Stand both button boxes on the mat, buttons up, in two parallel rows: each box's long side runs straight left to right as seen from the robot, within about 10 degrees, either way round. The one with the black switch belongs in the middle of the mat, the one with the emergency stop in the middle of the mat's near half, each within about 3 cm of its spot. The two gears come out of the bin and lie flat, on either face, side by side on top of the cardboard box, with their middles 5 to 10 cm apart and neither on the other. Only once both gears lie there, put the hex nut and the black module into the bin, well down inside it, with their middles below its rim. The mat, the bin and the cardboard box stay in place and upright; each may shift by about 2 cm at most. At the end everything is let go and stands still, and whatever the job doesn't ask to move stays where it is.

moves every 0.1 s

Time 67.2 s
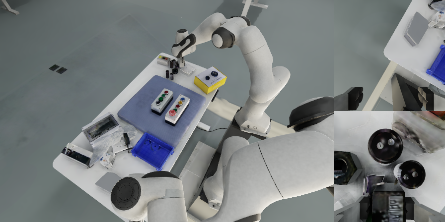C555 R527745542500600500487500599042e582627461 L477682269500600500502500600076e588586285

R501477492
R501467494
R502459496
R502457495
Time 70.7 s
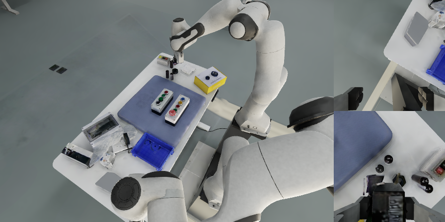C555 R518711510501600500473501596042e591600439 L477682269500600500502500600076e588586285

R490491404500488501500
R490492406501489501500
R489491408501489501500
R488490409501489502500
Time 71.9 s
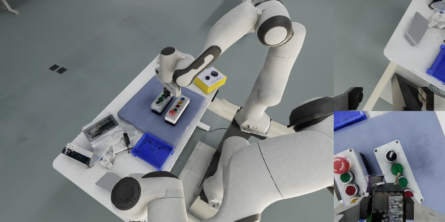C555 R502706427501600500440501580042e598588413 L477682269500600500502500600076e588586285

R485490415501489501500
R484490415501489501500
R482489415500489500500
R479489415500489500500
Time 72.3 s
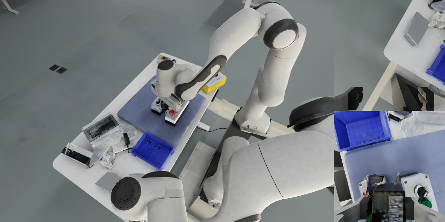C555 R498703401499600500431499572042e597588407 L477682269500600500502500600076e588586285

R477491414500489499500
R474498414500489499500
R472506412499488498500
R470519413498489498500
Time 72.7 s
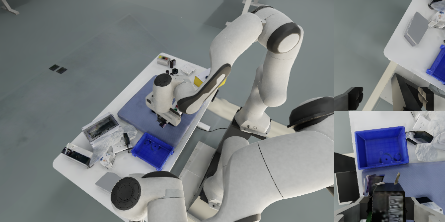C555 R495700378498600502423497564042e595589403 L477682269500600500502500600076e588586285

R469530414498489498500
R471548424498491497500
R472563431498492497500
R473577449498495498500
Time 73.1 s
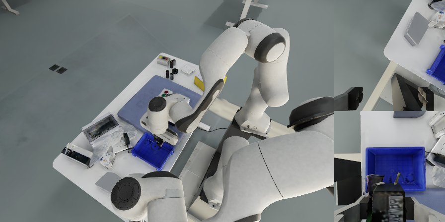C555 R490712353499600502416498554042e581599397 L477682269500600500502500600076e588586285

R473586463498497499500
R476580480
R480571490
R483552494
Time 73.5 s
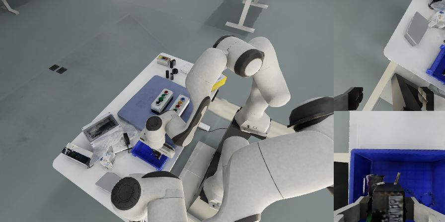C555 R486734347501600501415500552042e567611394 L477682269500600500502500600076e588586285

R486537495
R488524495
R489517494
R490513494
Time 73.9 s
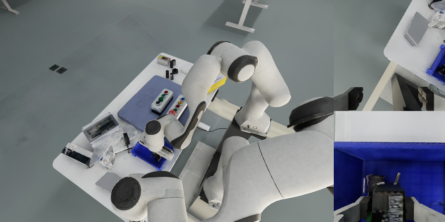C555 R486741347501600501415500552042e564616393 L477682269500600500502500600076e588586285

R491511495
R493510496
R496509498
R496508498499500501516
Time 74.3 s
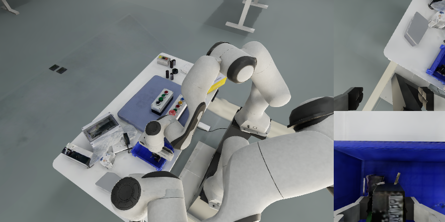C555 R485742347501600501415500552043e563617393 L477682269500600500502500600076e588586285

R496507498499500501516
R496507497499500501512
R496507497
R496507497
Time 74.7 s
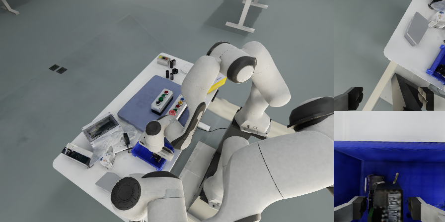C555 R485742347500600501415500552057e563617393 L477682269500600500502500600076e588586285

R497507498
R497506498
R497504499
R497501499
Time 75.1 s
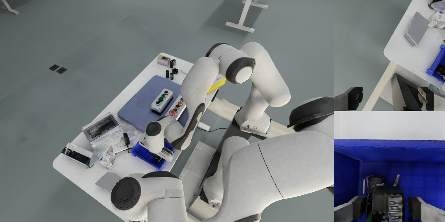C555 R485744346500600500415500552057e562618392 L477682269500600500502500600076e588586285

R497499499
R498499499
hold
hold
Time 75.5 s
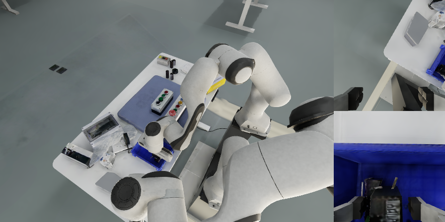C555 R484744346499600500415499552057e563618392 L477682269500600500502500600076e588586285

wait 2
R503490502
R505479503
R505459503
R506440503
R509420511
R512409520
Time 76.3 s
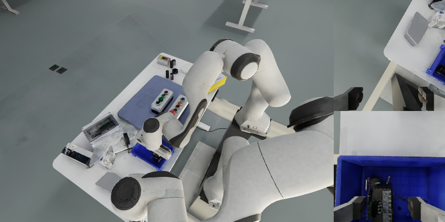C555 R481731346497600502415497553057e567612394 L477682269500600500502500600076e588586285

R519415542498500497500
R526426560498499497500
R532448578498498497500
R537465586498497497500
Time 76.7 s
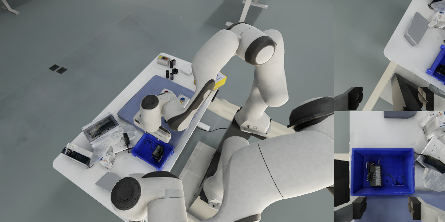C555 R482710363497600502416496554057e578600400 L477682269500600500502500600076e588586285

R539481589498497497500
R540490588497497497500
R538497586497497498500
R536501585497497499500
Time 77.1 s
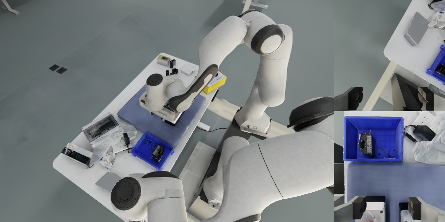C555 R487708387500600503415499553057e586594407 L477682269500600500502500600076e588586285

R535503585497498500519
R534503584497498500519
R533503583497498501511
R533502583497497501500
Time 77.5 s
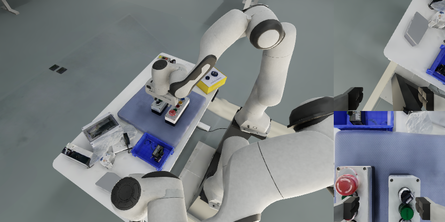C555 R494711417501600502415500552076e590592414 L477682269500600500502500600076e588586285

R532502582497497501500
R531502581497498501500
R530502580497498502500
R529502579497498502500
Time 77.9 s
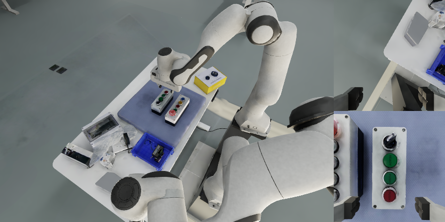C555 R500712444501600503414500551075e592592421 L477682269500600500502500600076e588586285

R527504579497498502500
R525506579497498502500
R521509579497498502500
R517511580496498502500
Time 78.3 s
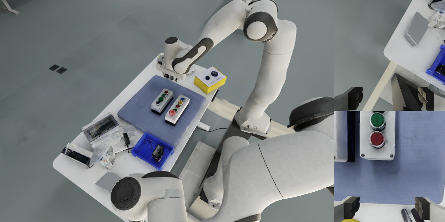C555 R508713467501600504414499551075e594593426 L477682269500600500502500600076e588586285

R514512582496498502500
R512513583496497502500
R512514584496497501500
R511514583495498501500
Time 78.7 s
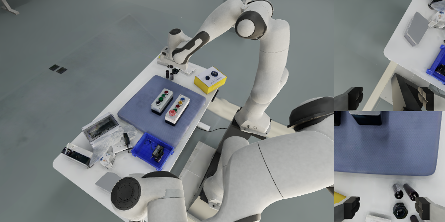C555 R514716496501600504413499550075e593598438 L477682269500600500502500600076e588586285

R511519579495498501500
R509523576495498501500
R506533561495498501500
R503540547495498502500
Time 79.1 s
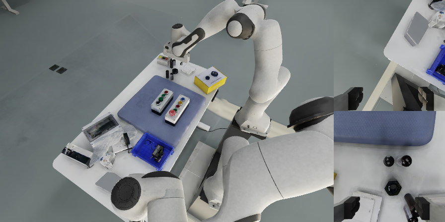C555 R519723519502600504413500550075e590606449 L477682269500600500502500600076e588586285

R499540526495498502500
R496537511496498502500
R494523503497498503500
R495510501497498503500
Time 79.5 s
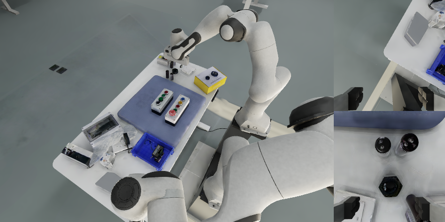C555 R519734523503600502413502550075e587614455 L477682269500600500502500600076e588586285

R496500500498498503500
R496495500498498503500
R497495499498498503500
R498496498498498503500
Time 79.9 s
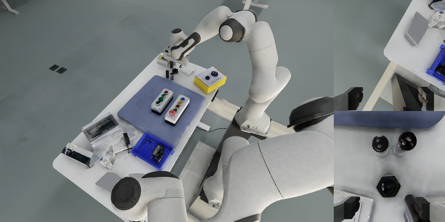C555 R518734524502600502413501549075e586615455 L477682269500600500502500600076e588586285

R499497497497498503500
R500498498498499502500
R501498498
R501498499
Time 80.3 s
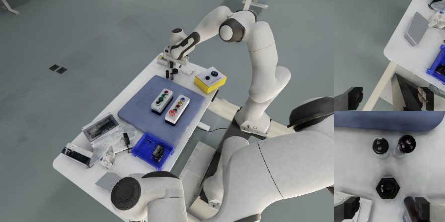C555 R518734524501600500412500548075e586615455 L477682269500600500502500600076e588586285

R501498499
R501498499
R501498499
R501498499
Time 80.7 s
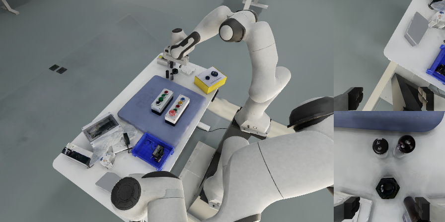C555 R518734524500600500412500548075e587615455 L477682269500600500502500600076e588586285

R501498499
R501499499
R502499498
R502500498
R502500498
R501505499
R500511499500499500500
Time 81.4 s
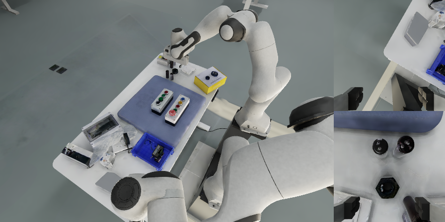C555 R518733524500600500413500548075e587615455 L477682269500600500502500600076e588586285

R499519501
R497526502500498500500
R496532504
R496536504
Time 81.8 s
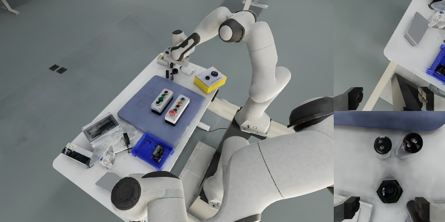C555 R519736523500600499412501547075e586616456 L477682269500600500502500600076e588586285

R495534505
R495530506
R495524507
R495519508
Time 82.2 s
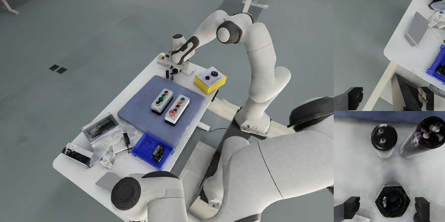C555 R519744521500600499412501547075e585620458 L477682269500600500502500600076e588586285

R495515508
R495513508
R495511508
R495511508
R495511508
R495511508
R495510508502500500495
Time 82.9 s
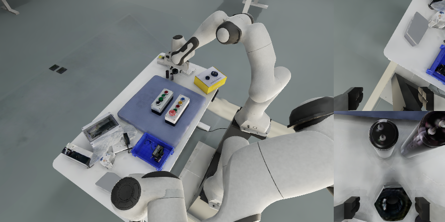C555 R519745522500600499412500547074e585621458 L477682269500600500502500600076e588586285

R495509507502500500495
R496507507501500500492
R498504505501499499492
R500501503501499499492
